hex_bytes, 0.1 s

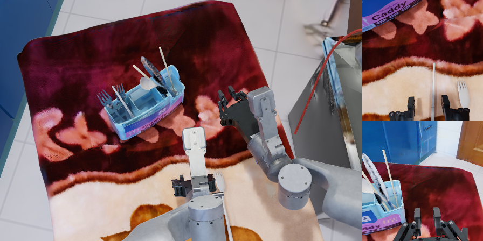R 101 912 397, -42 29 86, 90 -1 44, 17. L 25 995 229, -8 85 51, 99 0 15, 37. Camera 1097, 0 94 35, 100 0 0

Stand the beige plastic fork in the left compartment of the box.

7C78E674780178C812BE47D489F84A8256C47D7770
